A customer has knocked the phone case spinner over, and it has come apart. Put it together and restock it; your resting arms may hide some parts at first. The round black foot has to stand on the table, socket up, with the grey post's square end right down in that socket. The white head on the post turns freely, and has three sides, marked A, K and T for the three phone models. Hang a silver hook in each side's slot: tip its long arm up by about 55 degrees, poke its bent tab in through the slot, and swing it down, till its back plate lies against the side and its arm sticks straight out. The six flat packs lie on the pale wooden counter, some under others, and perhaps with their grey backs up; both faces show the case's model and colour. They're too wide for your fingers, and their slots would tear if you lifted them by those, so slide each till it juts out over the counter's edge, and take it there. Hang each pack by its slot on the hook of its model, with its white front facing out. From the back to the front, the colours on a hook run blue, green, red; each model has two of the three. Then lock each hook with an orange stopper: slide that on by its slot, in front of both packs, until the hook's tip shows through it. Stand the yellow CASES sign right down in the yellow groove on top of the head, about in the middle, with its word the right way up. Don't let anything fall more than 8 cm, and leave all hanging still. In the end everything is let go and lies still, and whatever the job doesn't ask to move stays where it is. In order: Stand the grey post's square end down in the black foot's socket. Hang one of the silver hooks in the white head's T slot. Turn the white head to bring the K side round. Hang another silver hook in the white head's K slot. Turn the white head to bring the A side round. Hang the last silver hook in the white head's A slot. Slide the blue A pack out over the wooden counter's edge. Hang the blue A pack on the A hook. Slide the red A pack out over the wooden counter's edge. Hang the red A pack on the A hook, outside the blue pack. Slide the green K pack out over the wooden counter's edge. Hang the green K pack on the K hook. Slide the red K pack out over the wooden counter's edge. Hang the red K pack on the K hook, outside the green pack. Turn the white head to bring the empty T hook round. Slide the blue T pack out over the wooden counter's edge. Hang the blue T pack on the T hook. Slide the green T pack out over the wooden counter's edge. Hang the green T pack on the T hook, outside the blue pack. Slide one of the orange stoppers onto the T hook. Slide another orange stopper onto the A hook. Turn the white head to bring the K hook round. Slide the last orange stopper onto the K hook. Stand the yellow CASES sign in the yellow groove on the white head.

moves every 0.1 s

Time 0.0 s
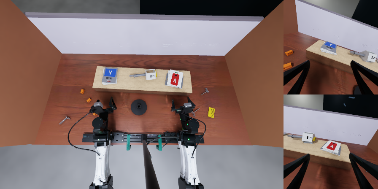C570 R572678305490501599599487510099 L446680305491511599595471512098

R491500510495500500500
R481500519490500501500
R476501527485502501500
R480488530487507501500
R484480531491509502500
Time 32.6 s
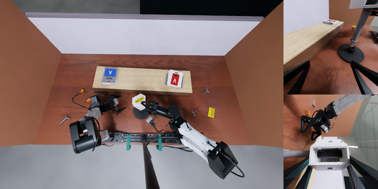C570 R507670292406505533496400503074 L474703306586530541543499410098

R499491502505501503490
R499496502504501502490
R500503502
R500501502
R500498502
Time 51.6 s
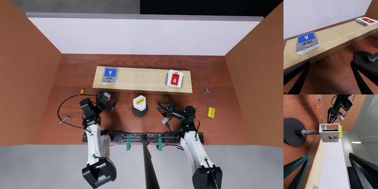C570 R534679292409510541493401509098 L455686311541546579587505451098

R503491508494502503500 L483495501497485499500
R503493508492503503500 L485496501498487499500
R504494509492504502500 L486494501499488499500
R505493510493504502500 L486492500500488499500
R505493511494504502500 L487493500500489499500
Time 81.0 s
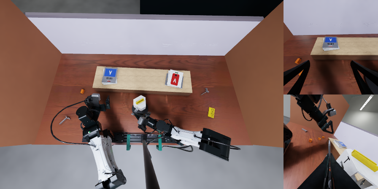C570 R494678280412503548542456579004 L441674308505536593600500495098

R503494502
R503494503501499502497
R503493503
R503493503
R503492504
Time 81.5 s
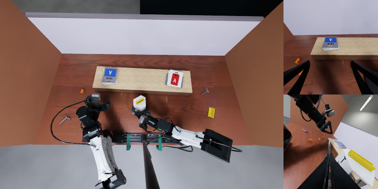C570 R495677282412502547542456579004 L441674308505536593600500495098

R503492504
R502492504
R502492504
R501493502
R500494501
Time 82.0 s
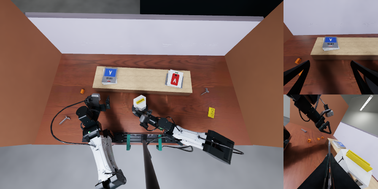C570 R496676283412502547541456580004 L441674308505536593600500495098

R499495501
R499497502501501501497
R499497502
R499497502
R499497501
R499497501
R499497501
R499497501
R499497501
R499497501
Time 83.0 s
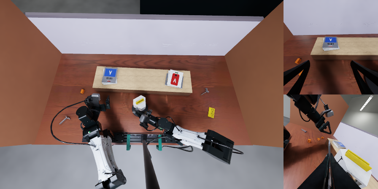C570 R496676283412502547541456580004 L441674308505536593600500495098

R499497501
R500497501
R500498501
R501499501
R501499502
R501499502
hold
R501507498504501496497
R502515496508501492497
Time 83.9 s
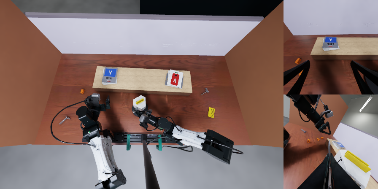C570 R496675283412501548542454578004 L441674308505536593600500495098

R502516496512501490497
R502517495514501488497
R503518495515501487497
R504519495516501487497
R505520495516501487497
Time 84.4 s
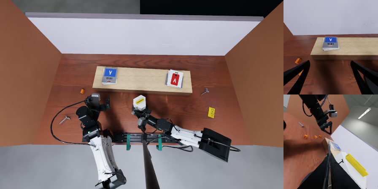C570 R495676283412500548537436567004 L441674308505536593600500495098

R505521495516501487497
R506521495515501487497
R506521495515501486497
R506521496515500486497
R506520496516500487497
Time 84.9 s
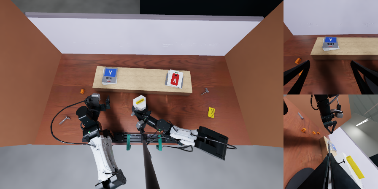C570 R495679283413500549529420552004 L441674308505536593600500495098

R506521496516500487497
R506522496516500486497
R506522496515500486497
R506521496515500486497
R507521496515500486497
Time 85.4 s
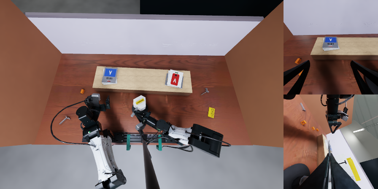C570 R495681283413500549519408533004 L441674308505536593600500495098

R507521496516501486497
R507521497516501486497
R507522497515501486497
R508521497513500487497
R508520497511500488497
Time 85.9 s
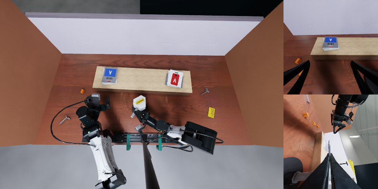C570 R495684283413500550508401514004 L441674308505536593600500495098

R508517497507500491497
R507515496504499493497
R504508498501499496497
R502502500500499499497
R502502500
